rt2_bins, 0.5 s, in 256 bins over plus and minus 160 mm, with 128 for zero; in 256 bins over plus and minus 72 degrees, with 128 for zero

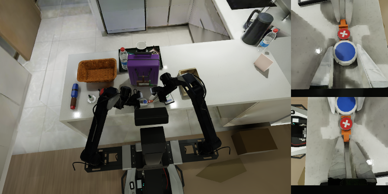R 365 -63 14, -5 60 -80, 100 8 -1, 8. L 359 5 10, 8 -87 -49, -100 -8 -1, 35. Camera -141 27 1065, 46 -3 -89, -10 -100 -2

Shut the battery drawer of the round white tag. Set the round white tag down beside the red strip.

0 127 142 128 128 128 128 255 128 129 126 129 128 128 255
